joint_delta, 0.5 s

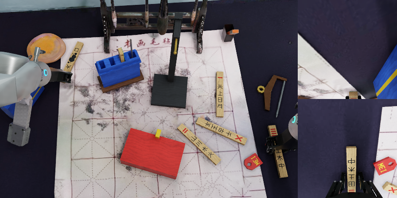R joints 89 55 -118 -97 -33 -39 50, 372 -276 8, 0 1 -100, -1 100 1, 27. L joints -90 33 128 -61 68 -25 -2, 611 251 15, 48 -17 -86, 35 94 1, 17. Camera 164 52 808, 41 -3 -91, -6 -100 0

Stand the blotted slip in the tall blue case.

R500500500500500500500502 L509506479499512490497483
